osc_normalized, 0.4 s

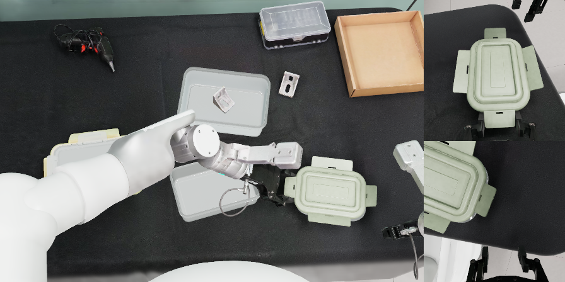R 308 -360 84, 18 4 -98, 23 -97 0, 45. L 410 -153 50, -14 -76 -64, -98 18 0, 44. Camera 107 14 1055, 38 -1 -93, -4 -100 0

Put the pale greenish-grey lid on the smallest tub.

[0.000, 0.000, 0.000, 0.000, 0.000, 0.000, -0.32, -0.007, -0.001, -0.002, 0.005, 0.001, 0.001, -0.67]
